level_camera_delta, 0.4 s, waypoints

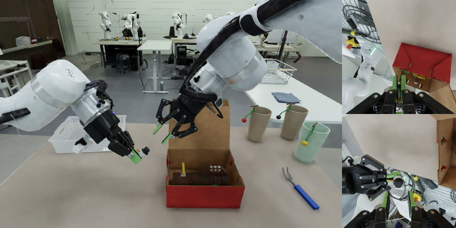R -27 317 464, -66 71 -24, 75 61 -26, 34. L -100 385 440, 64 72 -28, 4 34 94, 7. Camera 540, 1 47 88, 100 -1 0

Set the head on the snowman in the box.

R469531489500500500499 L500500500500500500493
